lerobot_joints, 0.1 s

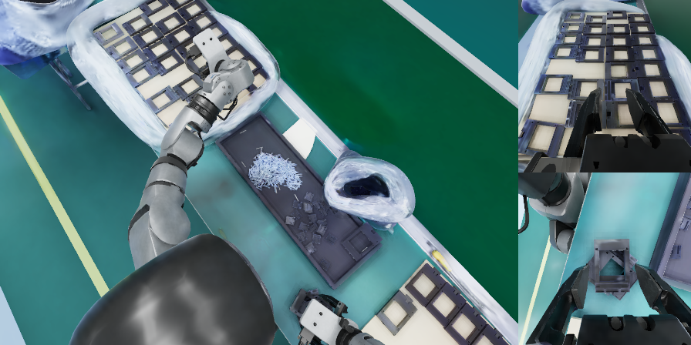R joints -3 -74 11 -42 9 20 72, 133 -142 35, -15 44 -89, 95 31 0, 65. L joints -52 59 -7 40 -86 16 87, 288 475 99, -4 81 -59, 100 5 0, 34. Camera 107 16 663, 19 25 -95, 80 -61 0
{"right_j1.pos": -3.2, "right_j2.pos": -74.3, "right_j3.pos": 11.0, "right_j4.pos": -42.0, "right_j5.pos": 9.1, "right_j6.pos": 20.0, "right_j7.pos": 72.4, "right_grip.pos": 81, "left_j1.pos": -51.6, "left_j2.pos": 59.0, "left_j3.pos": -7.1, "left_j4.pos": 39.8, "left_j5.pos": -85.6, "left_j6.pos": 15.9, "left_j7.pos": 86.7, "left_grip.pos": 42}

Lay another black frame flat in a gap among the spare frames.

{"right_j1.pos": -2.9, "right_j2.pos": -73.9, "right_j3.pos": 12.4, "right_j4.pos": -41.4, "right_j5.pos": 8.4, "right_j6.pos": 19.0, "right_j7.pos": 71.4, "right_grip.pos": 80, "left_j1.pos": -51.6, "left_j2.pos": 59.0, "left_j3.pos": -7.1, "left_j4.pos": 39.8, "left_j5.pos": -85.6, "left_j6.pos": 15.9, "left_j7.pos": 86.7, "left_grip.pos": 44}
